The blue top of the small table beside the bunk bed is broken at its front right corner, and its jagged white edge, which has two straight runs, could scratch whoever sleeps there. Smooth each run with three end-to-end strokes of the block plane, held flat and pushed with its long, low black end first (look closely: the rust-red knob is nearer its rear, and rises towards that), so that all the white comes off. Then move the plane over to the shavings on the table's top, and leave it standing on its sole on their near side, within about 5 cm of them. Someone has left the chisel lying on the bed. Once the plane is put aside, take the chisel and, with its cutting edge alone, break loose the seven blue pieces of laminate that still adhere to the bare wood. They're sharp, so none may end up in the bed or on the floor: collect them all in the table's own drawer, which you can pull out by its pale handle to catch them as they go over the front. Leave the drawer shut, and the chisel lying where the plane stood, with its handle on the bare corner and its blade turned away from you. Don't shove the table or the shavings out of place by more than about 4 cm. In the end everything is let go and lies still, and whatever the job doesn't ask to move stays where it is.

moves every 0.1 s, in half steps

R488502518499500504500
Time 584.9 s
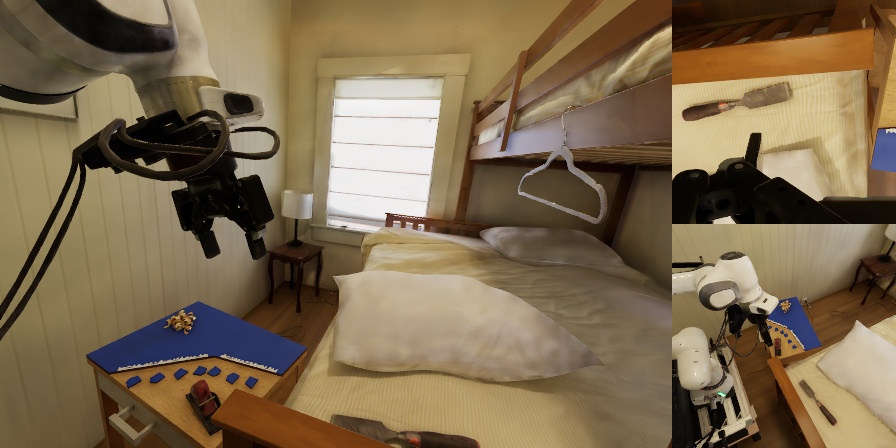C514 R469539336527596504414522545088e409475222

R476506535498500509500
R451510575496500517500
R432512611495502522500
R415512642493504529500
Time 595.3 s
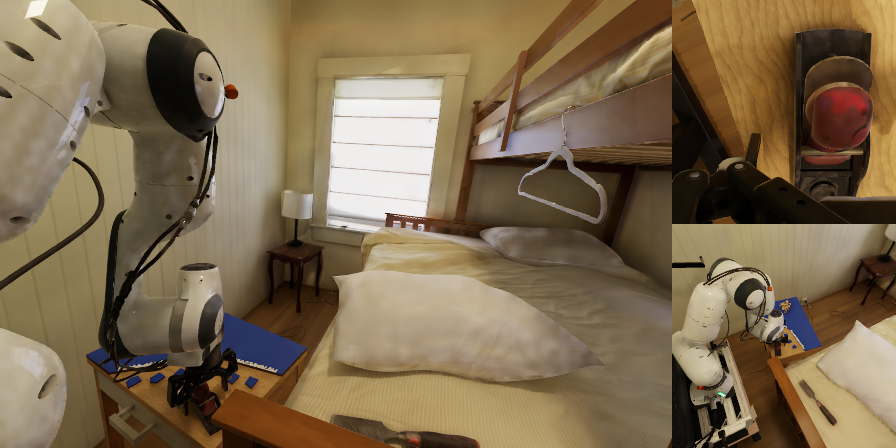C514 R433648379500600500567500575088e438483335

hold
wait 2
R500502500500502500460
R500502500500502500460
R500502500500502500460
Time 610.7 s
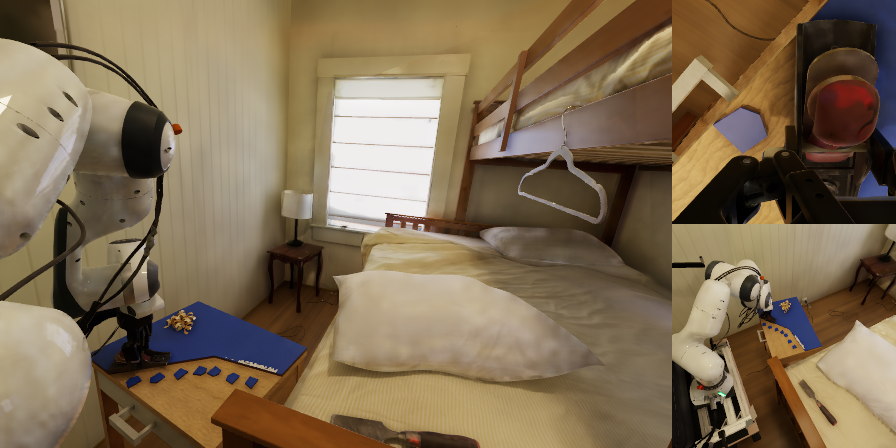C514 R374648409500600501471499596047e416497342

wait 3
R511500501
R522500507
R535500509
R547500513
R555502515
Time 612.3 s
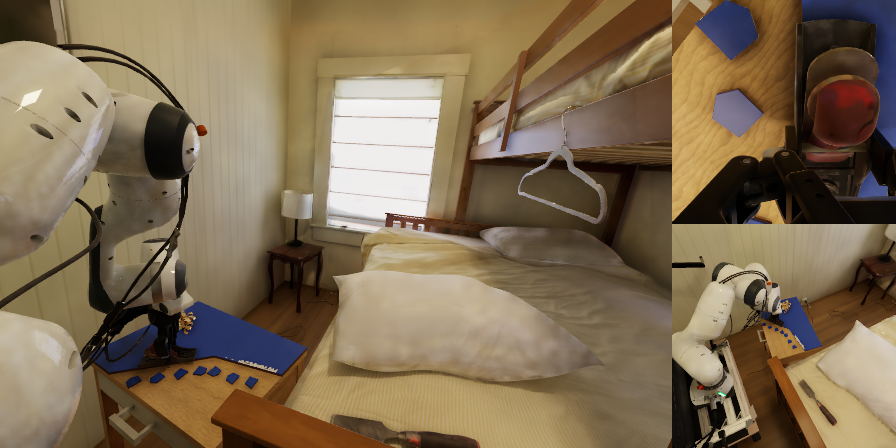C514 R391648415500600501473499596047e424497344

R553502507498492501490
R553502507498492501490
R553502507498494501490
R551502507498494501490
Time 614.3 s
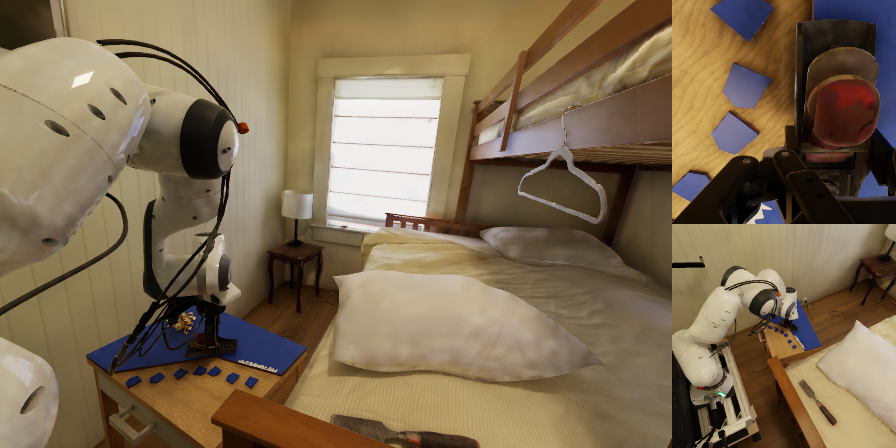C514 R417643423500600502470498595047e438495343

R392460458496496499490
R360478439
R341490428
R337494429
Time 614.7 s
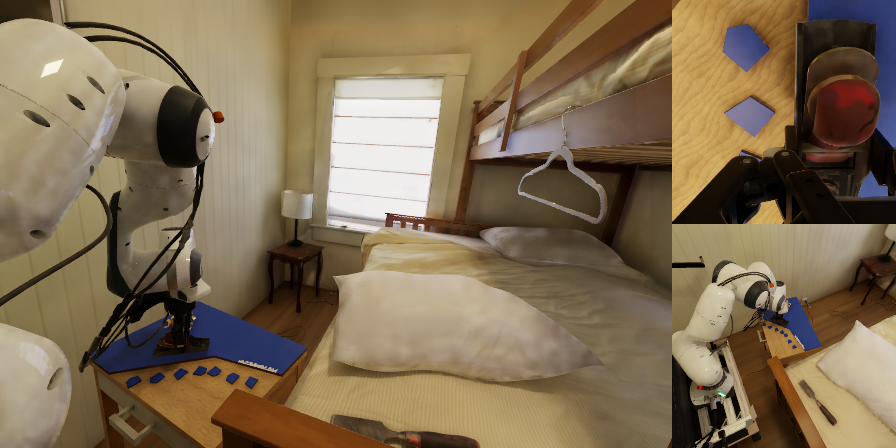C514 R399640417499600501469499595047e431492341

R343494435
R348492440
R352492445e413496477
R363494451e420502477
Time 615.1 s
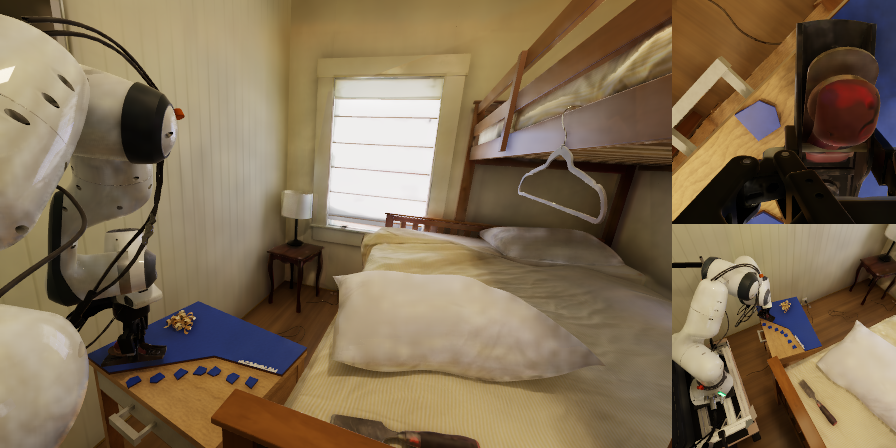C514 R370641405499600499469500595047e417492339

R374494458
R414508479
R452524498
R487526514
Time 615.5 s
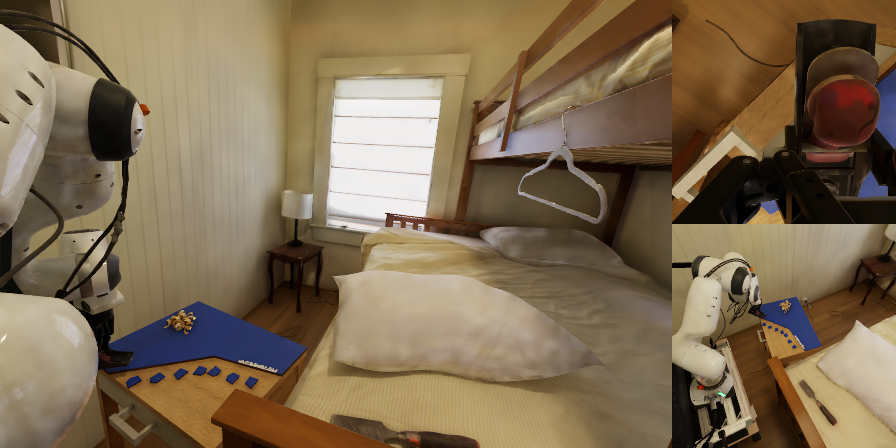C514 R355641398499600500468500595047e408492336

R506526521
R506520523
R502514522
R497510519
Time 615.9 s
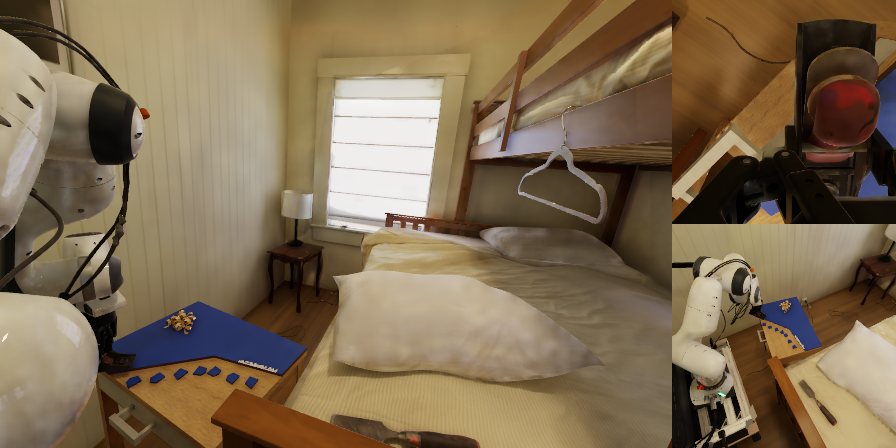C514 R356642399500600500469500595047e408493337

R496508517
R498508515
R499508511
R501506504
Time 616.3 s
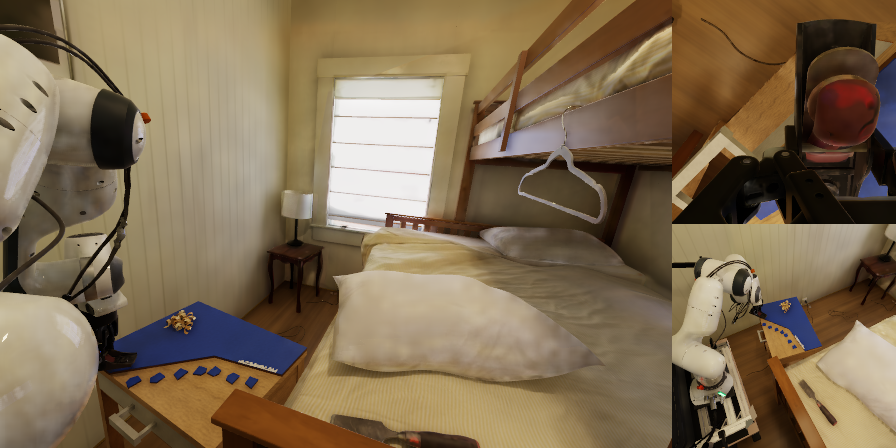C514 R356643401500600500470500595047e407495337

hold
R504498499
R504496499
R502496499
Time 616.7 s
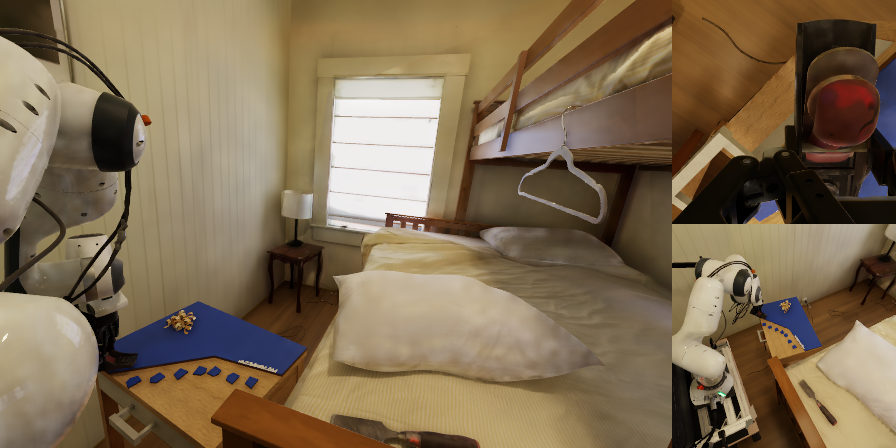C514 R356644401500600500470500595047e407495338

R501496498
R501496498
R501496498
R501496498
R501496498
R501496498
R501496498
R501496498
R501496498
R501496498
R501496498
R501496498
R501498496
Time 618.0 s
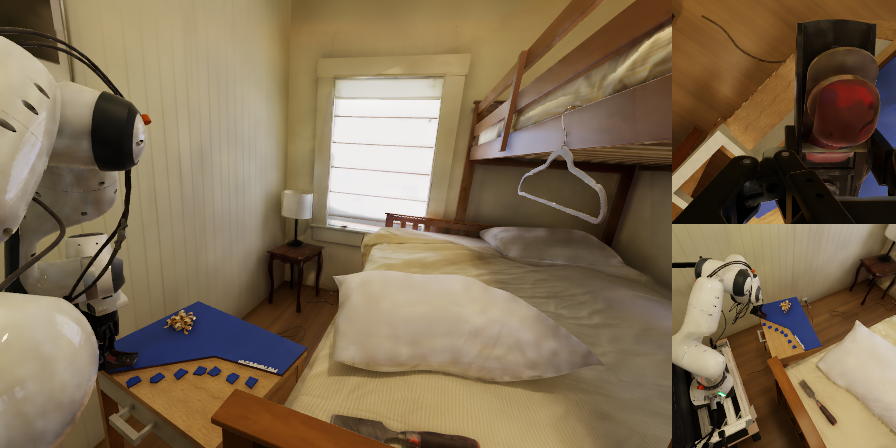C514 R356643401500600500469500595047e407495338

R501500496
R501500496
R501500496
hold
hold
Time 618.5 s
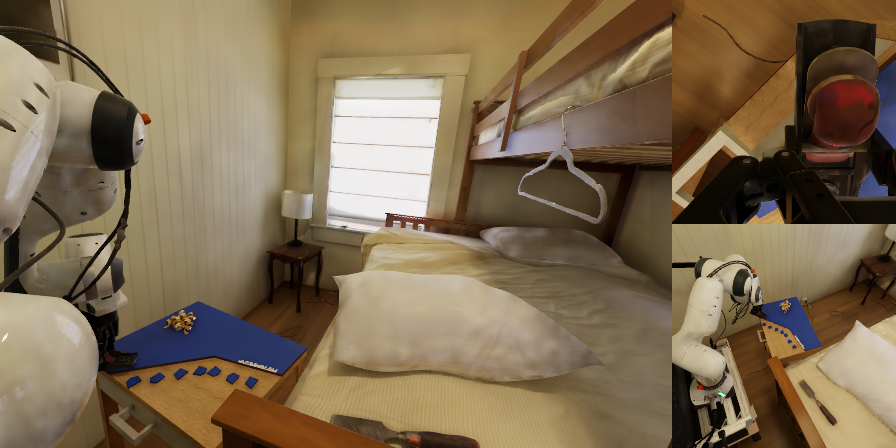C514 R356643401501600500469501595047e407495338

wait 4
R502512499
R504522499
R504528501
R501532504
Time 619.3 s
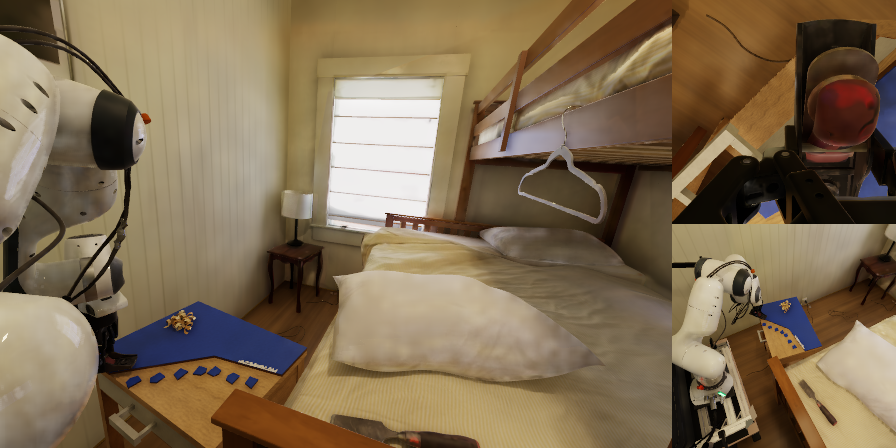C514 R357644400501600499469501595047e407495338

R500536508
R499538511
R508534516
R518528522
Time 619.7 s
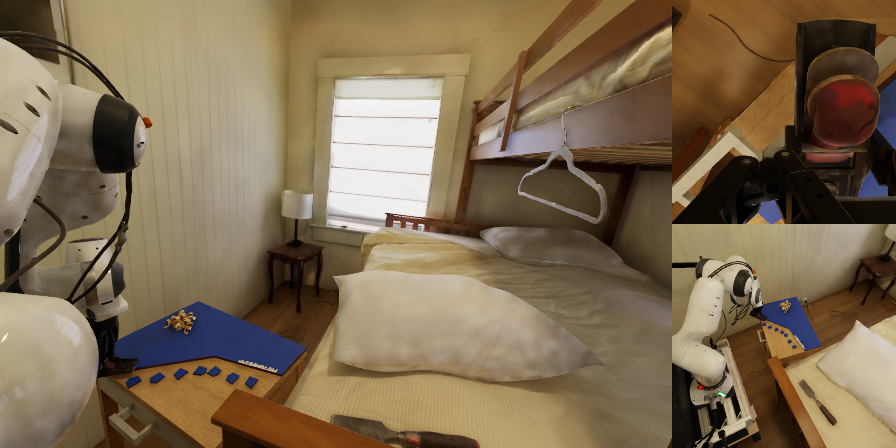C514 R358646399501600498469502595047e407496338

R530522529
R539520531
R543518530
R544518528
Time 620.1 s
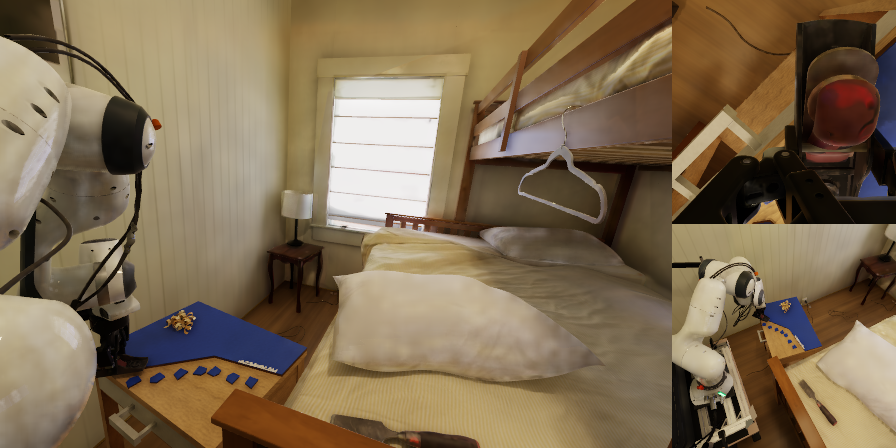C514 R364647402501600498469502595047e410496340

R541516524
R541516524
R541514522
R541512522
